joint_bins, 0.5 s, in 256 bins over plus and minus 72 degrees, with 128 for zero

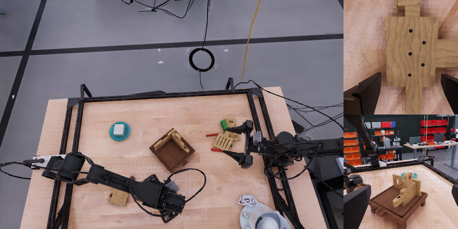R joints -2 8 0 7 12 3, 44 -222 190, 24 97 -1, 97 -24 -5, 84. L joints -19 129 96 -51 -5 -48, -130 40 18, 6 -12 -99, -87 -49 0, 63. Camera -231 -5 996, 44 -1 -90, -6 -100 -1

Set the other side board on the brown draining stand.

128 128 128 128 128 128 253 128 128 128 128 128 129 114
